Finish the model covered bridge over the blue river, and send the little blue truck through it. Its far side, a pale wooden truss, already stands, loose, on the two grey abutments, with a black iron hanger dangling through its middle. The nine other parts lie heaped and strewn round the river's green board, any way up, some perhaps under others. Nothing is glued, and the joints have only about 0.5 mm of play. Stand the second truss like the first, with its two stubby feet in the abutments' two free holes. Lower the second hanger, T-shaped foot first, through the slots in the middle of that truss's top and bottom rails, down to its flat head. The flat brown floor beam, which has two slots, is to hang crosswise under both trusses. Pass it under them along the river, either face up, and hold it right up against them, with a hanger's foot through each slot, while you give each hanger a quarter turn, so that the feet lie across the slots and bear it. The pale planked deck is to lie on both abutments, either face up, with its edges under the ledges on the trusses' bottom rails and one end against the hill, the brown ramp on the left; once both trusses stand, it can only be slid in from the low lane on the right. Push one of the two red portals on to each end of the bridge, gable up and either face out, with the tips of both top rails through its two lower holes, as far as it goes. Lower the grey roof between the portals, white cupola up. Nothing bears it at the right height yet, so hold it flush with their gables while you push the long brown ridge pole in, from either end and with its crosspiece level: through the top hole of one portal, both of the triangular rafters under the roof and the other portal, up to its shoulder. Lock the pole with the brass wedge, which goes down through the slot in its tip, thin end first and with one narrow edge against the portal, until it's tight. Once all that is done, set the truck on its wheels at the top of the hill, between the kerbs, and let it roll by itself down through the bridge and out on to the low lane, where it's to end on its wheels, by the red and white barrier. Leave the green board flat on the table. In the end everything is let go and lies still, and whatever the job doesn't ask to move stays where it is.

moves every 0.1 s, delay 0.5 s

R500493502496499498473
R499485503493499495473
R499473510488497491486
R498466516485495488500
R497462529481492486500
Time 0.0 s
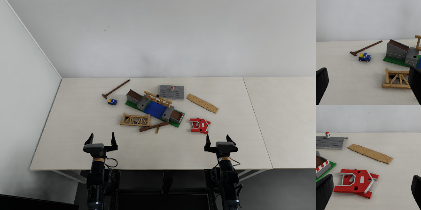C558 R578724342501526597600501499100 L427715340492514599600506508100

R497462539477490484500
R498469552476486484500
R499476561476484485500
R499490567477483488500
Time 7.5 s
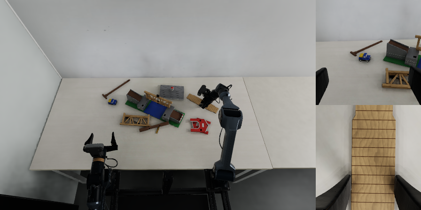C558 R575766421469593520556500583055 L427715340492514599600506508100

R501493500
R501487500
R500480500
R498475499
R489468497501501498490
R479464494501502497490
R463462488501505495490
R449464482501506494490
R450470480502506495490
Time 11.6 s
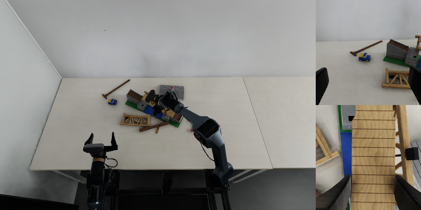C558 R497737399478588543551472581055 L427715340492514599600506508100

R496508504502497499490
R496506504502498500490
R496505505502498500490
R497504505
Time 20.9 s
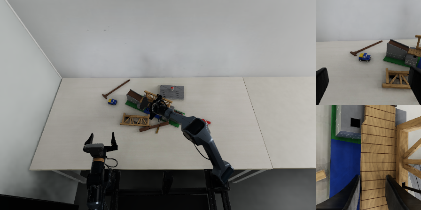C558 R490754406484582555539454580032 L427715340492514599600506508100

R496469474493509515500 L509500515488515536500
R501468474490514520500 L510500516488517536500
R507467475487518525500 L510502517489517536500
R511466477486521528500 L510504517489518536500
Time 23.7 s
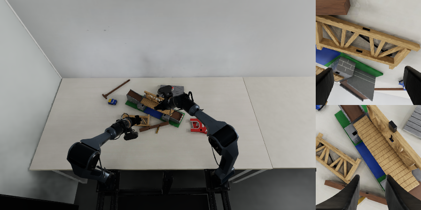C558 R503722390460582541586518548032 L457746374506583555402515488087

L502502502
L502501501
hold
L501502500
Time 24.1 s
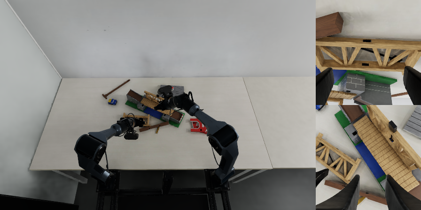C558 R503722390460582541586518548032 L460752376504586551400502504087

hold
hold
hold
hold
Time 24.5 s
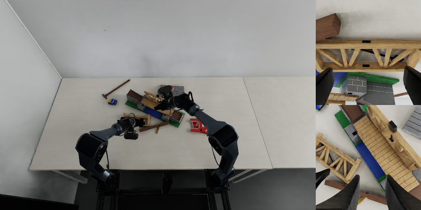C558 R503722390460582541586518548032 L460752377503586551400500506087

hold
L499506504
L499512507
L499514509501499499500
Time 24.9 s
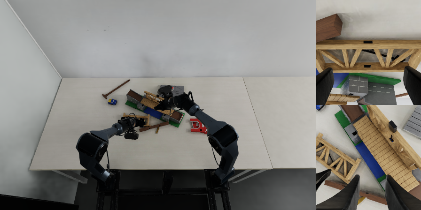C558 R503722390460582541586518548032 L461753377503586551400500507087

L500509508
L500503505
L500500503
L500503503
L500506504
L500507505
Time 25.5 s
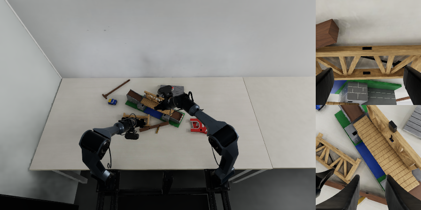C558 R503722390460582541586518548032 L460757378502586550400499507087

L501507506
L501507507
L501507507
L501504505
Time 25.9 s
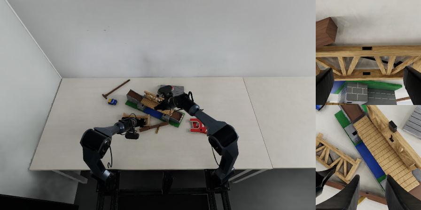C558 R503722390460582541586518548032 L460757379502586551400499507087

L501501503
hold
hold
hold
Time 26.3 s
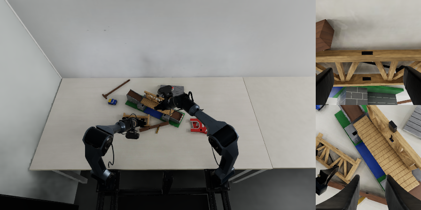C558 R503722390460582541586518548032 L460760380502586551400499507087

L501502502
L503504503
L503504503
L501504504
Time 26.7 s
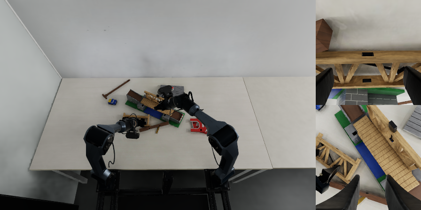C558 R503722390460582541586518548032 L460761381502586551400499507087

L500505504
L500504503
L500502502
hold
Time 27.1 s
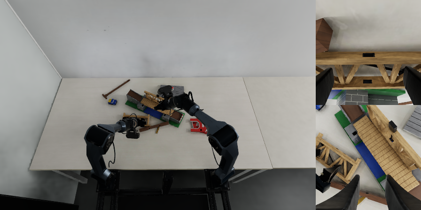C558 R503722390460582541586518548032 L461762382503586551400500506087

hold
hold
hold
L500500500500500500460
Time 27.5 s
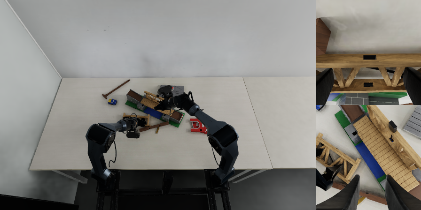C558 R503722390460582541586518548032 L461763383503586551400500507087

L500500500500500500460
L500500500500500500460
L500500500500500500460
L500500500500500500460
hold
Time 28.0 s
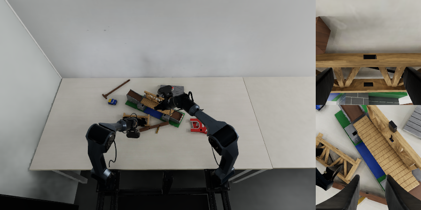C558 R503722390460582541586518548032 L461763383503586551400500507087

hold
hold
hold
R505495499501499498500 L499498500
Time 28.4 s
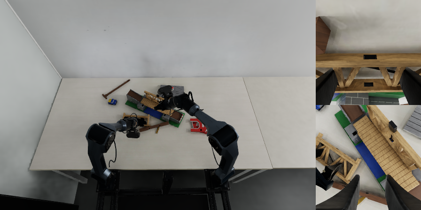C558 R503722390460582541586518548032 L461763383503586551400500507078

R510491498503498496500 L499496500
R520485496505497493500 L499494500
R528482493505496490500 L500492500
R532481492505496489500 L500489500
R534482493505497488500 L501486501
R530486495504498489500 L501483501
R527490496503498491500 L500481501
R519497498502499493500 L504476494502493493490
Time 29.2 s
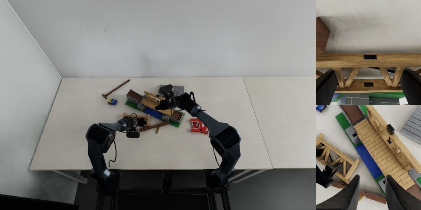C558 R505718389461581543585514550032 L461763383504586551400500507078

R513501499500500495500 L508472488502488485490
R508503500499500497500 L512470481501481477490
R507503500 L514472474500478471490
R506502501 L516472472499476467490
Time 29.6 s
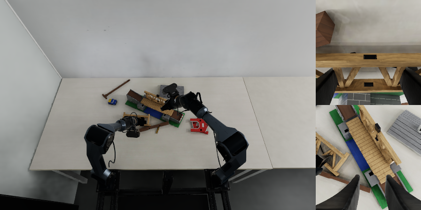C558 R513711386466581547584503554032 L462761383504586551400500508078

R506502500 L517472473499476465490
R504502500 L516473474499476465490
R503501501 L515475476498476464490
L514476480497476464490
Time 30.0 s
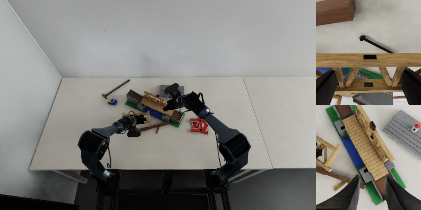C558 R516710386468582548583499556032 L463752380510584554401516494078

L514477484496476464490
L514478490495476464490
L514479495494476463490
L515480501493476463490
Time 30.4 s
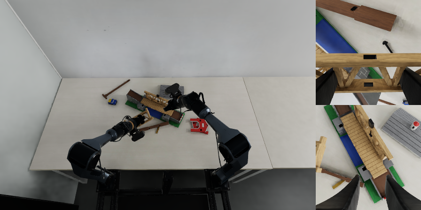C558 R517711386469582548583499555032 L467745373522579558415545471078

L516480505493477463490
L517480510492477463490
L517482514491477463490
L518485520490477463490
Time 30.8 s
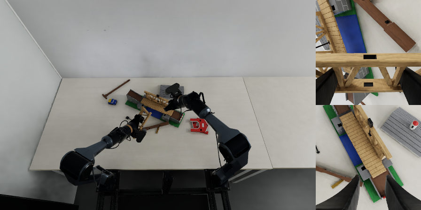C558 R518711386470583547583499555032 L472738367534569564453571448078

L519486526490477463490
L521487532490478463490
L521489536489478464490
L520492538489478464490
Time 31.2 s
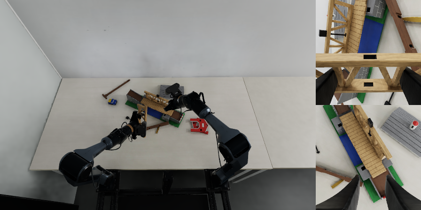C558 R518711386470583547583499555032 L476733369541560569492577437078

L519494539489477464490
L517497537490478464490
L515499535491480466490
L512502531493483470490
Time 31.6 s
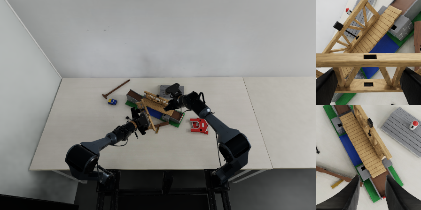C558 R518711386470583547583499555032 L481731378544552573542560432078

L510504527494485474490
L507507520497489480490
L505509514499492486490
L503509508501495491490
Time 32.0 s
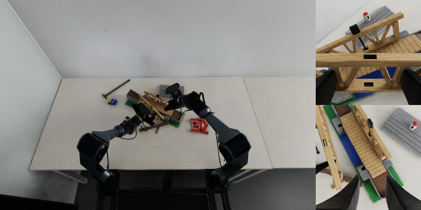C558 R518711386470583548583499555032 L486732389543547577572534439078

L503508505501497495490
L503502503502498496490
L502497501502499497490
L502494501502499497490
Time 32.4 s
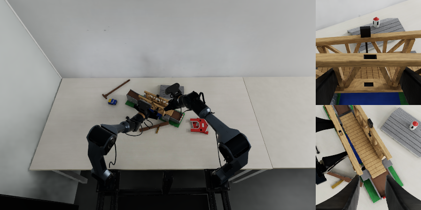C558 R518711386470583548583499555032 L489737398541543581588505453078

L501494501
L501494500
L501495500
L501495500
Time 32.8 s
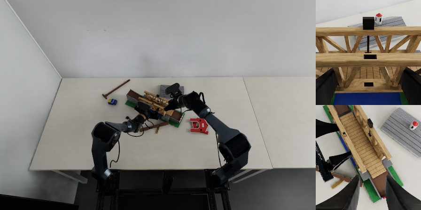C558 R518711386470583548583499555032 L489742399540542581589501455078

L501497500
hold
hold
hold
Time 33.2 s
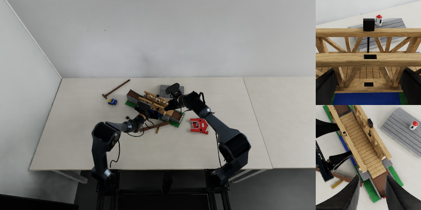C558 R518711386470583548583499555032 L490741399541541582589501455078

L500501500
L500504500
L500504500
L500506500
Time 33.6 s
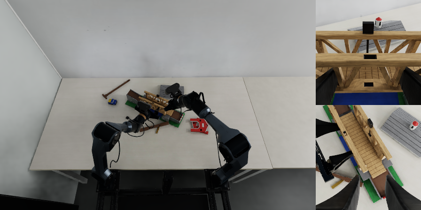C558 R518711386470583547583499555032 L490741399541540582590500456078

L500507499
L500508499
L499507499
L500506499
L500505499
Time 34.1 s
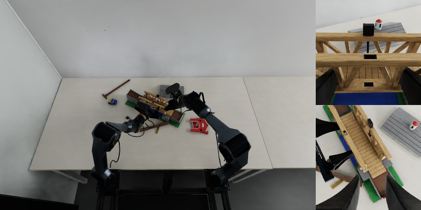C558 R518711386470583547583499555032 L490740400541539583590500456078

L500505499
L500505499
L500504499
L500503499
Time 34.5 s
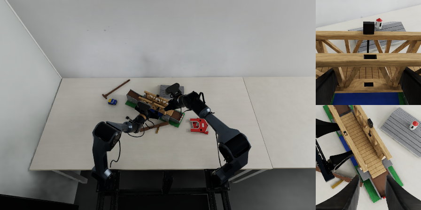C558 R518711386470583547583499555032 L490741400541539583590500456078

L500503499
L500503499
L500503499
L500503499
L500502499
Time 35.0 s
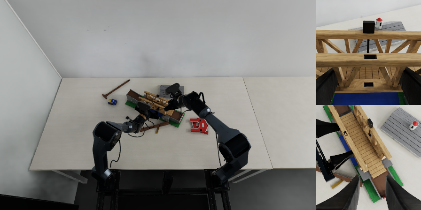C558 R518711386470583547583499555032 L490741400541539583590499456078

L500502499
L500502500
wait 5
L499501500500500501514
L499501500500500501505
hold
L500497500
L500495501
L500495501
L500495501
L501499501
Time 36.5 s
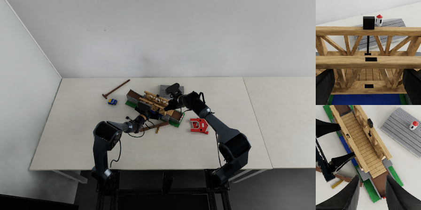C558 R518711386470583547583499555032 L490743399540540582590500456085

L501502501
L501502501
L501505501
L500507501
L500506500
L501504500
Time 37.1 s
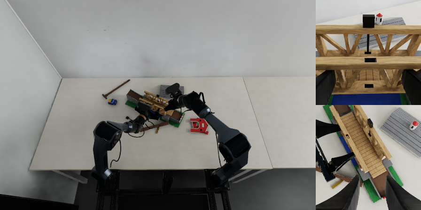C558 R518711386470583547583499555032 L490743399540540582590500456083

L501502500
hold
hold
hold
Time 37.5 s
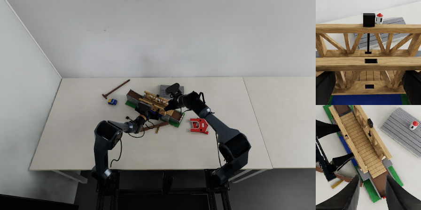C558 R518711386470583547583499555032 L490744400540540583590500456083

hold
hold
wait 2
R500508500497503502468 L498499497
R500515501494506505468 L496497494
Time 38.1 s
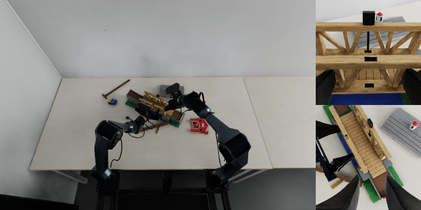C558 R518711386470583547583499555032 L490745400540539583590501456083

R502526502488511508483 L493494489
R502534502484514511500 L492489485
R504541502480519515500 L492485484
R505545502478522517500 L492485483
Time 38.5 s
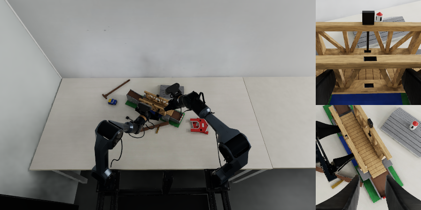C558 R518711386470583547583499555024 L490745400540539583590501456083

R506545503478525519500 L491485483
R506544504478527519500 L490486483
R507541504478528518500 L493489490
R508538505479528518500 L496491496
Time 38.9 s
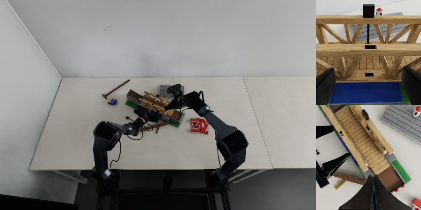C558 R519718387469586540589511545000 L488745395540541582590501456083

R508533504482526516500 L498493500
R508529504484524514500 L499494500
R505525504487519511500 L499495500
R503523504490516509500 L499495500
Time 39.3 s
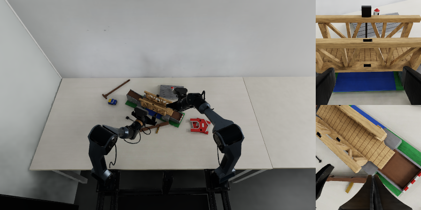C558 R522733389462588527593535514000 L485742390541541582589501455083

R497519504494510505500 L499495501
R493517503497506503500 L499497500
R494511501498503501500
R495505500
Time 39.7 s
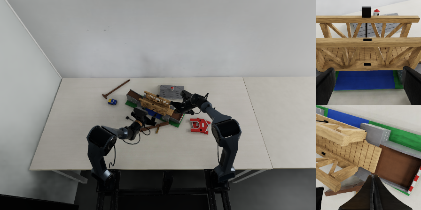C558 R524743390456587521586548483000 L485741389541540582589501455083

R495501498
R495500499
R496500499
R496500499
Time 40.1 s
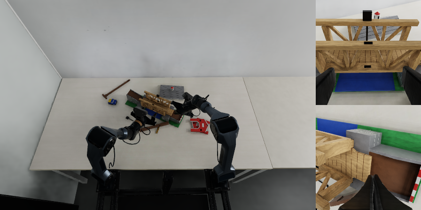C558 R525750392453586520580551468000 L485740389541539582590500456083

R497500499
R498500500
hold
hold
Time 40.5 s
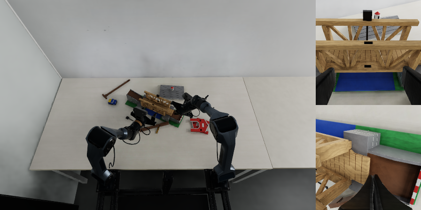C558 R525751392453586520579551467000 L485740389541539582590500456083

hold
R499503499
R499506499
R498508499
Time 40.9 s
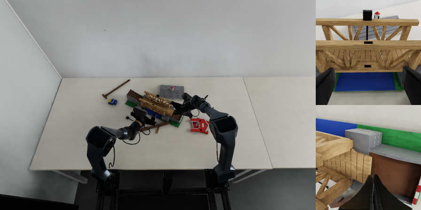C558 R524751392453586520579551467000 L485740389541539582590500456083

R499510498
R499510498
R499510498
R498507498
R497505499
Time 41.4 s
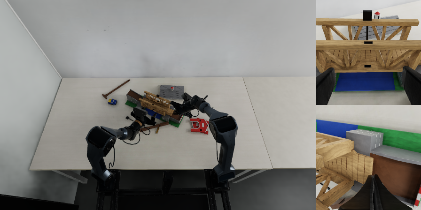C558 R523751393453586521579552466000 L485740389541539582590500456083

R497503499
R497502500
R496500502
R496499503
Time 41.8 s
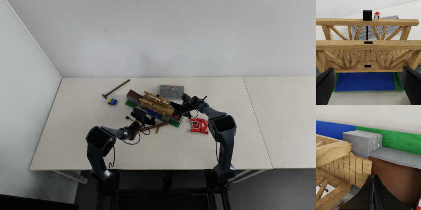C558 R523753393453586521578552466000 L485740389541539582590500456083

R496500503
R497500502
R497501502
R497501502
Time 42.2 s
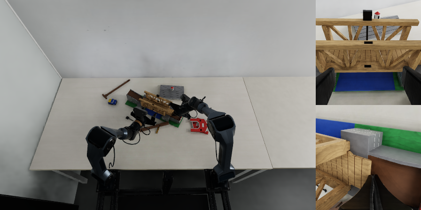C558 R522755392453586520579551466000 L485740389541539582590500456083

R497502502
R497502501
R497502501
R497502501
